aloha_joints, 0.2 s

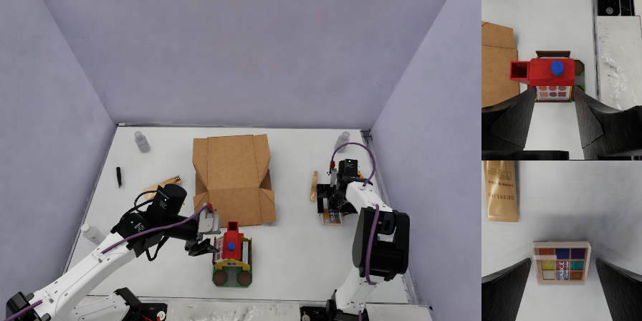R joints -7 106 66 -34 -3 -7, 349 -349 20, 28 0 -96, 0 -100 -1, 84. L joints -38 66 56 -34 44 34, 172 45 203, -1 -86 -50, -100 1 1, 50. Camera -86 -35 980, 56 2 -83, 2 -100 -1
[-0.660, 1.148, 0.976, -0.599, 0.775, 0.594, 0.58, -0.115, 1.851, 1.155, -0.599, -0.047, -0.121, 0.97]

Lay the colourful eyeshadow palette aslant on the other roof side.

[-0.660, 1.148, 0.976, -0.599, 0.775, 0.594, 0.58, -0.119, 1.850, 1.155, -0.608, -0.055, -0.126, 0.97]
